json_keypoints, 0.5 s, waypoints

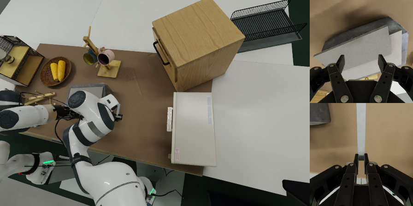R 370 -219 167, 3 2 -100, 11 -99 -2, 14. L 377 44 183, 37 6 -93, 18 97 14, 70. Camera 255 -583 921, 30 20 -93, 20 -97 -15
{"right": {"points": [366.9, -221.5, 287.0, 368.2, -202.4, 167.4, 371.9, -235.9, 166.8]}, "left": {"points": [333.1, 36.1, 293.8, 385.5, 87.7, 188.8, 369.1, -0.2, 176.3]}}

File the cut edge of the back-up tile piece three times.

{"right": {"points": [363.0, -178.7, 288.2, 372.8, -166.8, 168.8, 376.4, -186.5, 168.8]}, "left": {"points": [408.8, 41.7, 300.7, 413.6, 88.8, 181.5, 422.9, -1.0, 180.6]}}
